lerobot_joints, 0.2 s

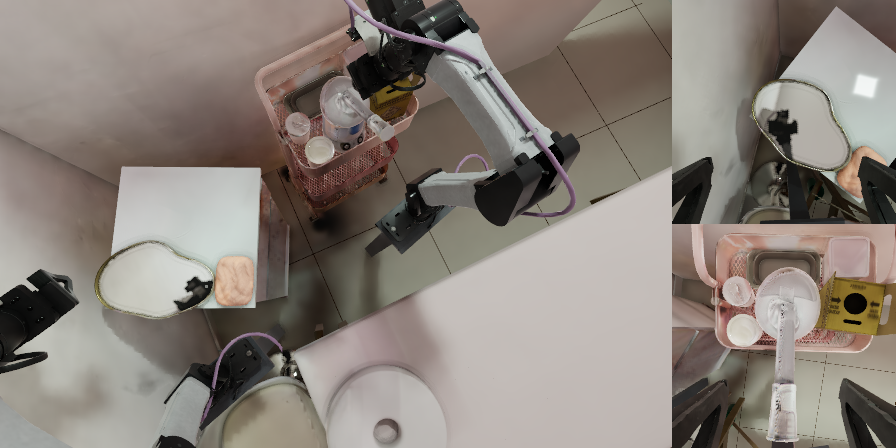R joints -8 69 71 -68 1 0, 264 -348 352, 40 -7 -92, -14 -99 1, 69. L joints 12 74 90 -80 7 12, 272 348 422, 45 -3 -89, -3 -100 1, 89. Camera 2 -3 969, 12 -14 -98, -65 -76 3
{"right_j1.pos": -7.9, "right_j2.pos": 69.3, "right_j3.pos": 71.0, "right_j4.pos": -68.0, "right_j5.pos": 0.8, "right_j6.pos": -0.3, "right_grip.pos": 78, "left_j1.pos": 12.1, "left_j2.pos": 74.2, "left_j3.pos": 90.2, "left_j4.pos": -79.8, "left_j5.pos": 6.8, "left_j6.pos": 12.2, "left_grip.pos": 100}

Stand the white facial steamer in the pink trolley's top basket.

{"done": true}
